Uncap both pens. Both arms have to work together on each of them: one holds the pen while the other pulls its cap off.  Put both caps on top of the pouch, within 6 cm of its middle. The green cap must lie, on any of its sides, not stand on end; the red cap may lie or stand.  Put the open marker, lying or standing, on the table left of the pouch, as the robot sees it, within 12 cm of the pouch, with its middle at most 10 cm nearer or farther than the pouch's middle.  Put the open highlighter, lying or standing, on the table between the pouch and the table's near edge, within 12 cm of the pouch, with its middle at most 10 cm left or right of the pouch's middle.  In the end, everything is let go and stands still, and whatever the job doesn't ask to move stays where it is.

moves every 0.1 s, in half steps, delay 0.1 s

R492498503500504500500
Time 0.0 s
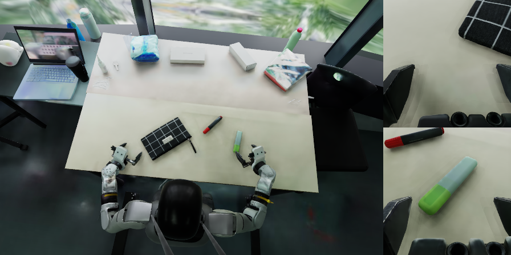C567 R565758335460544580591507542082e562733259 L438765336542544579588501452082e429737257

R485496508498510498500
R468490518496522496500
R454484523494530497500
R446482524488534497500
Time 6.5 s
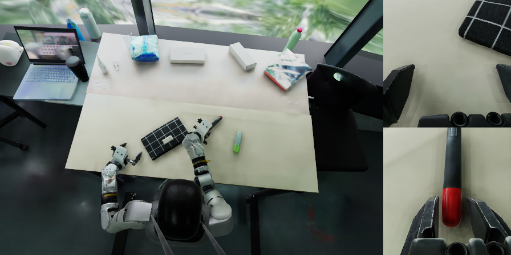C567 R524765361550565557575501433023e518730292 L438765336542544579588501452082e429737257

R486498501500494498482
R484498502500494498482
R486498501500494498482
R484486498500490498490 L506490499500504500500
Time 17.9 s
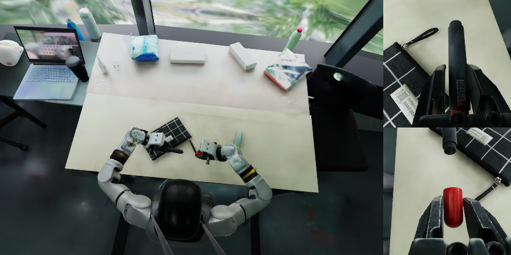C567 R510746325425564514519502598019e565715280 L480748328581557485484497401018e427716293

R451512546500516498490 L448508522502470500490
R460512539498512498490 L458506519502474500490
R464514540498514496490 L458504521502474498490
R455514545498516496490 L448506524502470500490
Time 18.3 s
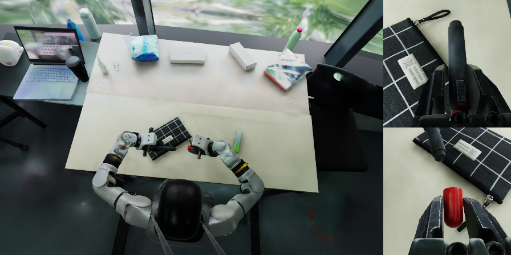C567 R501747331425564519526501597019e559717286 L472750330581558498499497400018e424716289

R452512543500516498490 L448508524502470500490
R457516547500518496490 L446508524502470500490
R453514551500518496490 L442508524502468500490
R455512547500514496490 L446508524502470500490
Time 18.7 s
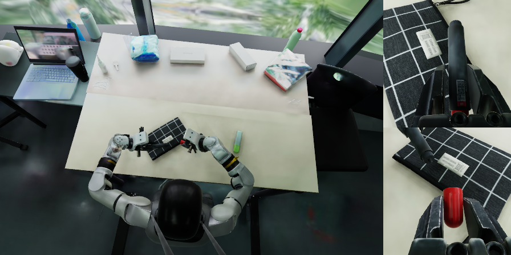C567 R492749339427564526535502594019e551719293 L463752334580558512517497402018e421715285

R457514549500516496490 L446508524502468500490
R451514552500518496490 L440510525502466500490
R453510547500516496490 L442510522500468500490
R461514546502516496490 L436510525502466500490
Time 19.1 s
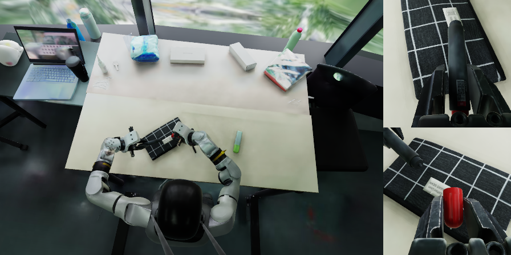C567 R482751348430564532544503590019e539719298 L453754337576559527536497407018e420715282

R461516544502516496490 L427512528500462502490
R469512531502510498490 L442510520500470502490
R488516521504510498490 L440510521500468502490
R493522513504510498490 L430516522500462502490
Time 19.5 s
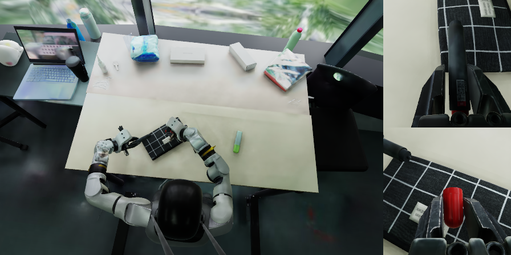C567 R477754354434565537552503585019e529718300 L444756342569559542553498415018e419715281

R488514505504506498490 L445512516500470502490
R492516503504504498490 L457520513500476500490
R494518501504506498490 L461530510498476500490
R492516499 L465538510498478502490
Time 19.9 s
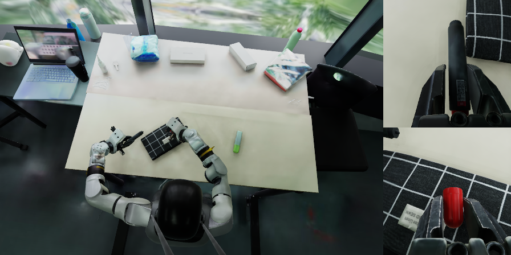C567 R477758356437566542557503582019e527719300 L436759345561559553567498425018e419716280

R490508499 L474540505498482502490
R490504499 L482534502498488502490
R492502497 L486526500498492504490
R491500495 L490518497
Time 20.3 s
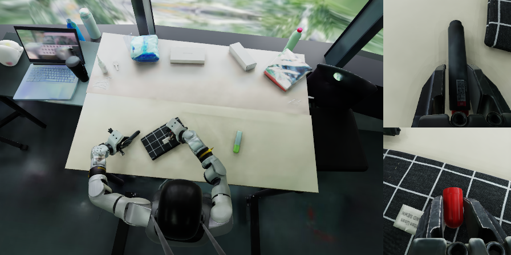C567 R476759356438565544559502581019e527720299 L432764346556558559574497433018e421719281

R491500495 L495512494
R491500495502498498517 L495510494498500502519
R491500495502498498517 L497510492496500502519
R491498495502498498513 L495510492496500502514
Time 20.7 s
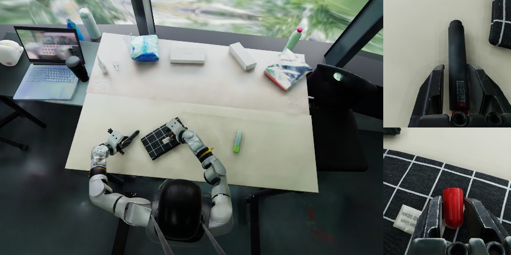C567 R476760356438565544559502580027e527720299 L432764347555558560575499434027e421720281

R491498495 L497508494
R491498495 L495510494
R491498495 L495508494
R491498495 L497508494
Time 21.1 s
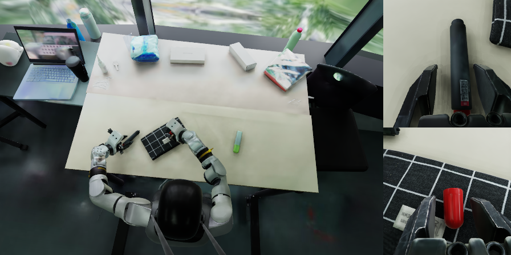C567 R476760356438565545560502580034e527721299 L432765347555558560575499434035e421720281

R495488494500500498500 L497500492496504502500
R495478492500506498500 L497490492496508502500
R507458487500518500500 L497472488496518502500
R514444482502526502500 L499460486496526502500
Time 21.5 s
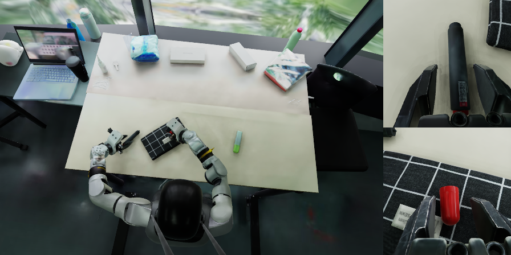C567 R478758356441566547564501577034e529721299 L432762346557558558572498431035e421719282

R538452476504528502500 L510464481496528504500
R551468472504526502500 L522476480496528504500
R550478475504520502500 L526486479496522504500
R548480477506518503507 L530490483496520504500
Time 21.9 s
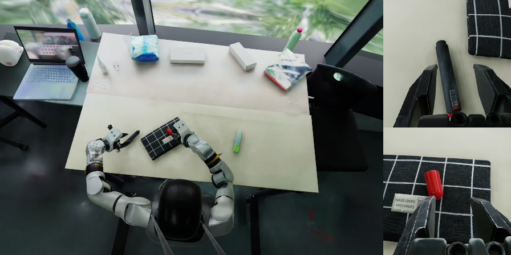C567 R488753353452565558578501563034e536726295 L434755345565558548560499420035e420715283

R556486476508520503507e524538463 L534492480496520504500
R564490475508522503500e524538457 L540494480494520503500
R566488479510522501500 L542492481494520505506
R571488482510522501500 L542494481494520505506
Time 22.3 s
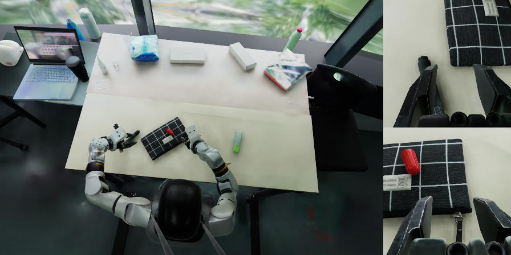C567 R500753349460563566586502550040e541733287 L441753342570559539550499413036e419714282

R566490479508522501500 L542492481496520504500
R564490477508522503506 L540494482496520504500
R564492477508522501506 L540492482498520504500
R566494479508522501500 L540492482498520504500
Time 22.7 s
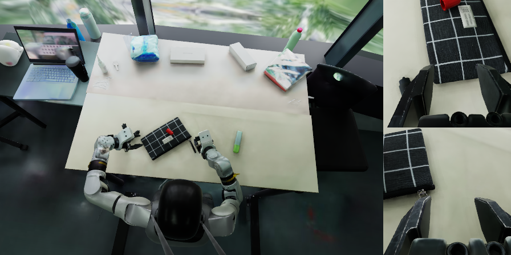C567 R515754346472561574594501535044e546737279 L449750339574560530538498408040e419712283

R566494479508522501500 L538492482496520504505
R566494479508522501500 L540492484497520506505
R564492479508522501500 L538492484497520506500
R566492479508522501507 L540494482496520504500
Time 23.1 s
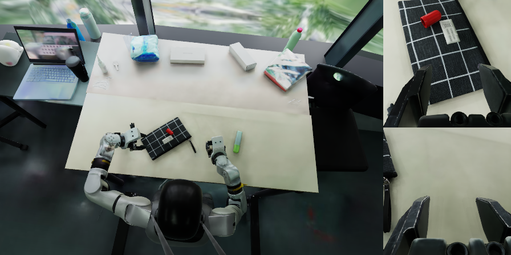C567 R529755342485559579598500518045e550740270 L457747337576561520526499403045e420711284

R568494481510522501507 L540494482498520504500
R568496481510522501500 L542496481498520504500
R567496483510522501500 L544494481498522504500
R571494482508524499500 L546492481496522504500
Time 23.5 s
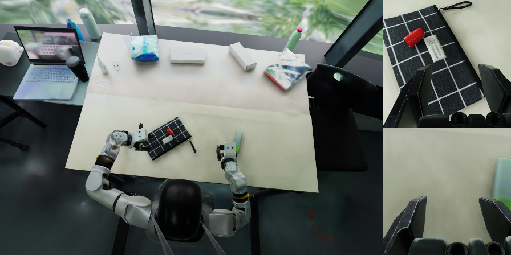C567 R543756337498556583600501502052e553740262 L464745334578562510513499401045e421711287

R565494483508522499500 L540494484496520504500
R549496487506516499500 L542494481498520504506
R533498490504510500500 L544494481498520504506
R521500494502506498500 L538494484498518504500
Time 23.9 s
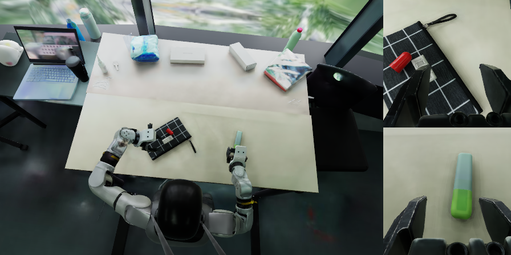C567 R555755335509553584599501489052e554740257 L472742332577563499500499400049e423711290

R508502495 L533496486498516504500
L527498489498514504500
R494502499 L523498491498512504500
R494502499 L519500494498510504500
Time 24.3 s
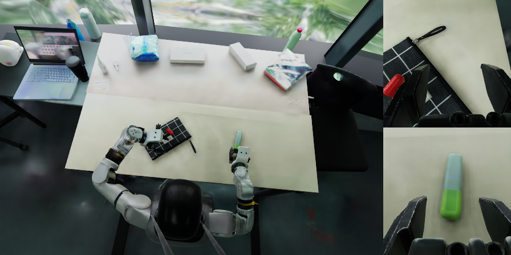C567 R558755334511553584599501486052e554740256 L478741330576564491490498401050e425711293

R494502499 L515500494500508504500
R494502499 L512500495
R494502499 L512500495500504502500
R494502499 L516498496500506502500
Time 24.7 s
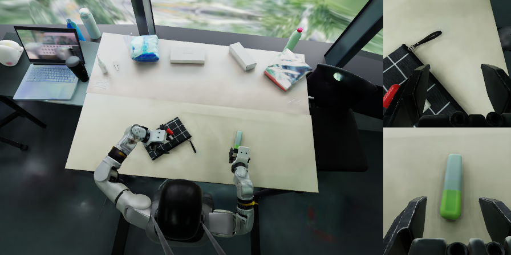C567 R558755334512553584599501486052e554740256 L481740328575565487485498401050e427711295

R494502499 L516498496500506502500
R492502499 L508500497
R494502499 L502502498
hold
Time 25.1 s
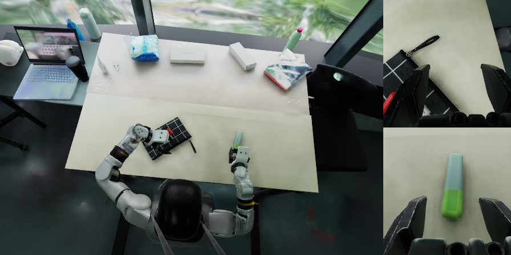C567 R557755334511553584599501487052e554740256 L483739328575565485483498402050e428711296

hold
hold
hold
hold
hold
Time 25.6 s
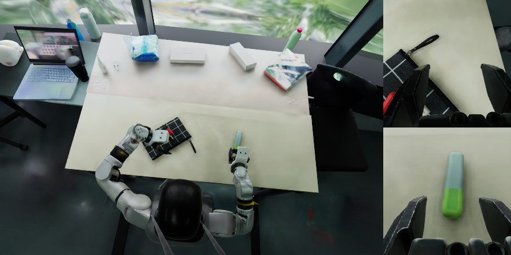C567 R557755334511553584599500487052e554740255 L483740328574565485482498402050e428711296

R500508504502504500500
R501516508502506500500
R505534513500512500500
R508546517498518500500
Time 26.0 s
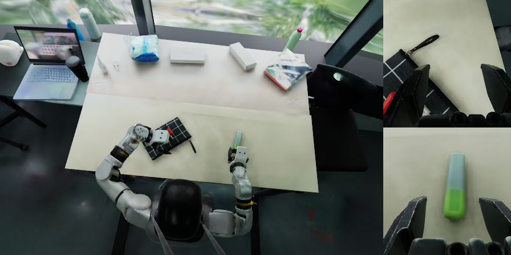C567 R557757335513552584599501485052e553741256 L483740328574565485482498402050e428711296

R508540517498516500496
R507532513500512500500
R505518508500506498500
R500508504
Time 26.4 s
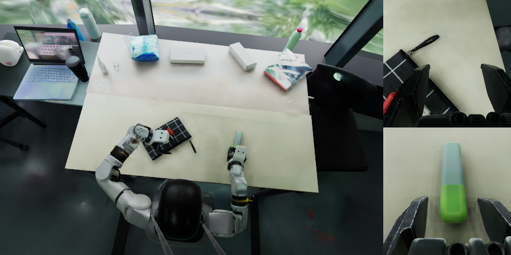C567 R558763337520553583597501476049e550743257 L483740328574565485482498402050e428711296

R498500504500500500460
R498500502500500500460
R498500502500500502467
R498500502500500502475
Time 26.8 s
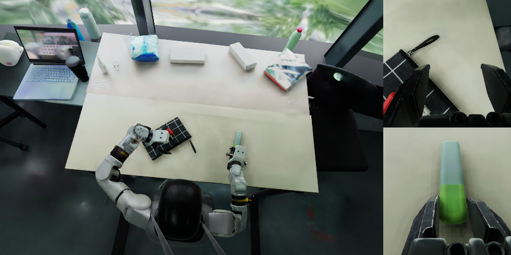C567 R558764338521553583597500476026e549743257 L483740328574565485482498402050e428711296

R498500502500500502475
R498500502500500500475
R496488500500496500490
R490476501500492502490
R480452498500482502490
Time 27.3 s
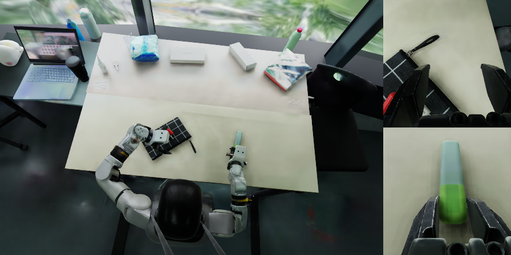C567 R558763337520553583597500476026e550743257 L483740328574565485482498402050e428711296

R470434497500474502490
R457444495500464502490
R447462492500458502490
R443478490500454502490
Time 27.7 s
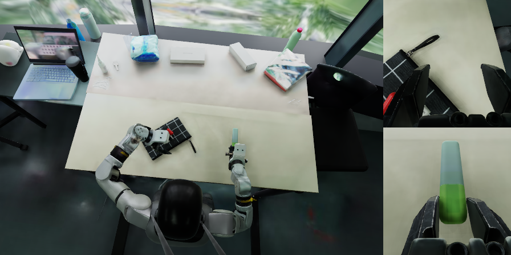C567 R553754337506552585600499493026e555740259 L483740328574565485482498402050e428711296

R438486489498452502490
R436492489498452504490
R436490489500452504490
R438490489500452502490
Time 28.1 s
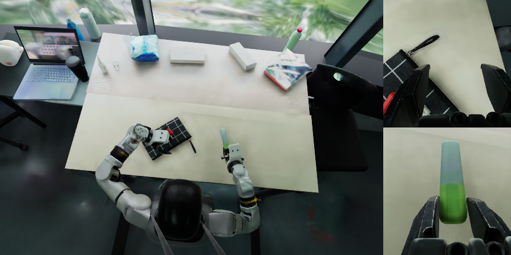C567 R543752335482553583598500522026e560736258 L483740328574565485482498402050e428711296

R441490490500454502490
R443490490502454502490
R447492490500454502490
R449492489500454500490
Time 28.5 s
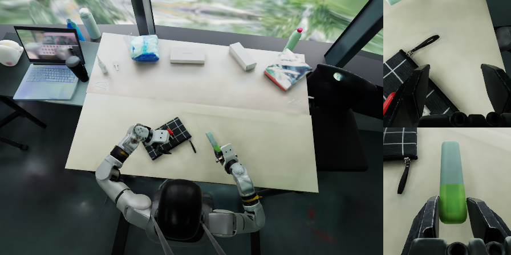C567 R532750332457553573587501550026e563732259 L483740328574565485482498402050e428711296

R449492491500456500490
R449492491500456500490
R449494489500456500490
R451494489500456500490
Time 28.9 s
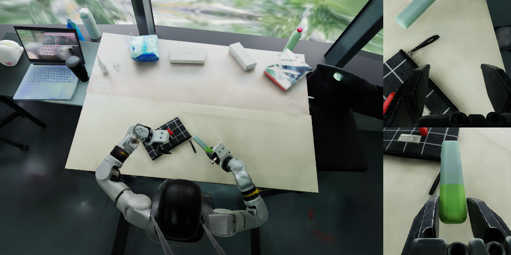C567 R521748330437552558568501573026e565729264 L483740328574565485482498402050e428711296

R451494489500456500490
R453494491500456500490
R459496492500462500490
R469498493498472500490
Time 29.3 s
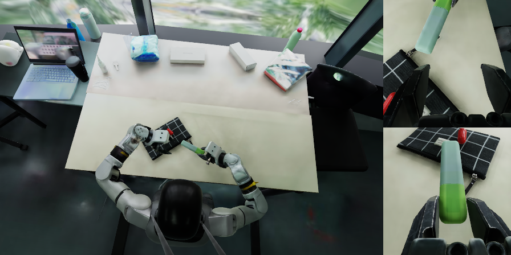C567 R512747327424552538545501589026e564727270 L483740328574565485482498402050e428711296

R475496497498478500490
R480494498500480502490
R482494500500484502490
R486494501502486502490
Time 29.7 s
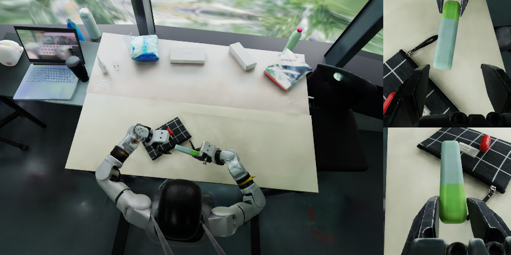C567 R506747326419552525530502595026e563726275 L483740328574565485482498402050e428711296

R486492503502488500490
R492492505502492500490
R492492505500492502490
R488492505500490502490
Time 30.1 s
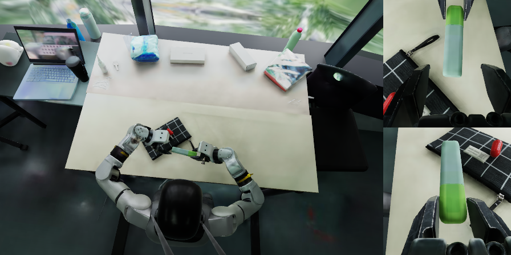C567 R504747325417553518523502597026e562726277 L483740328574565485482498402050e428711296

R491490507502492502490
R497492506
R501492506
R501492508
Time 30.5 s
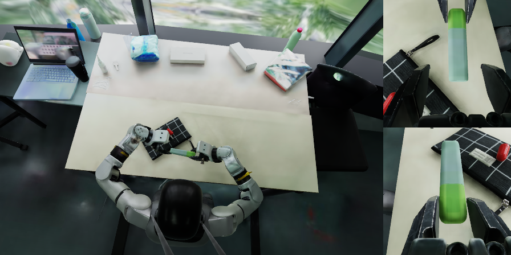C567 R502747324416552514518502598026e561725278 L483740328574565485482498402050e428711296

R501492508
R501492508
R501492508
R501492508
R501492508
R501492508
R501492506
R500494504
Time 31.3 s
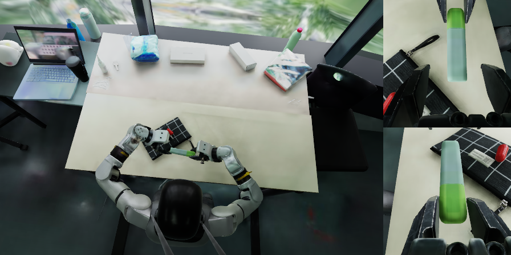C567 R502746325416552515518502598026e561725279 L483740328574565485482498402050e428711296

R500496504
R500496504
R500496504
R500496502
R500496502
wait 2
L506508499
L512516497
L521532494
L527544489
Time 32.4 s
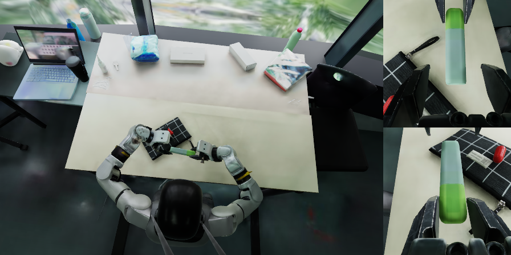C567 R503746325416552515519501598026e561725279 L484741328574565485482498402050e428712296

L525538489
L517528492
L508516497
L502510498
